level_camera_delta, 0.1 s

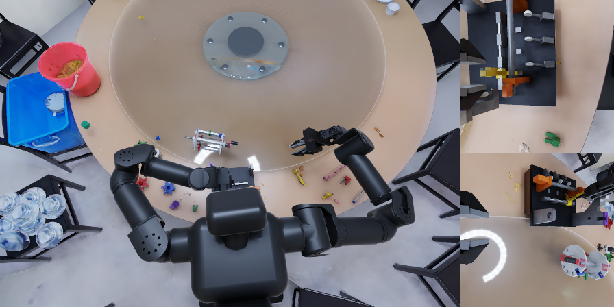R 282 1035 376, -64 76 -5, -9 -1 100, 27. L -51 1088 231, -3 99 15, -100 -1 -9, 27. Camera 1258, -2 94 33, 100 2 0

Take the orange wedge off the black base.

R500500500500500500501 L498471493498500499501
